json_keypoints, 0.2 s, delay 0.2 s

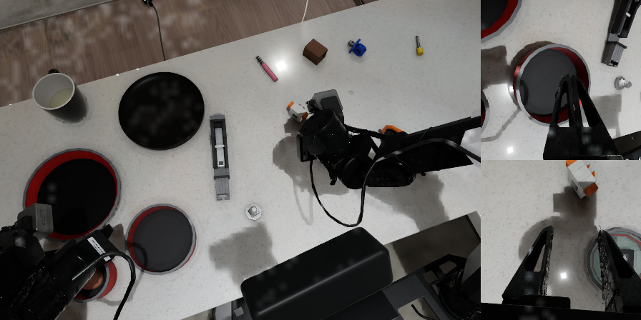R 372 -192 92, 66 -12 -75, -21 -98 -3, 36. L 334 226 162, 52 -41 -75, -4 -89 46, 0. Camera 186 51 718, 29 -13 -95, -41 -91 0
{"right": {"points": [293.7, -177.8, 181.7, 378.2, -164.6, 93.1, 366.4, -219.0, 91.2]}, "left": {"points": [271.4, 275.5, 252.4, 333.3, 217.4, 167.0, 334.0, 235.1, 157.8]}}

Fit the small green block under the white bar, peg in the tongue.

{"right": {"points": [250.1, -232.8, 189.8, 327.6, -212.7, 96.3, 317.4, -266.5, 92.3]}, "left": {"points": [271.3, 275.4, 252.4, 333.1, 217.3, 166.9, 333.8, 235.0, 157.7]}}
